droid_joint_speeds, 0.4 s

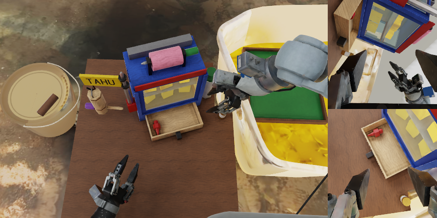R joints 41 42 -82 105 61 -36 -37, 445 -39 216, 6 50 -86, 100 -9 2, 54. L joints 120 -58 -24 -114 -124 13 36, 284 181 131, 93 -37 0, 16 39 91, 64. Camera 94 79 969, 40 1 -92, 4 -100 0

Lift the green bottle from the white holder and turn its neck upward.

[0.20, 0.39, -0.25, -0.87, -0.54, 0.65, -0.99, 0.45, -0.01, 0.00, 0.00, 0.00, 0.00, -0.01, 0.00, 0.36]
